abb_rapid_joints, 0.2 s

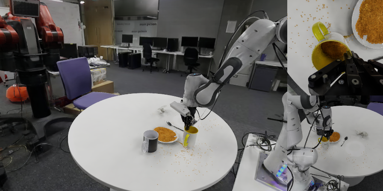R joints 26 12 -17 -142 5 153 119, 470 62 112, -1 -1 -100, 91 -43 0, 5. Camera 176 876 659, 57 -73 -38, -78 -63 3
MoveAbsJ [25.8,11.8,-17.4,-142.0,4.9,152.7,119.4], vmax, fine, tool0;
g_MoveTo 5.1;

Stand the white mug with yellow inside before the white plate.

MoveAbsJ [25.2,14.6,-16.6,-141.7,8.6,155.3,119.8], vmax, fine, tool0;
g_MoveTo 0.0;
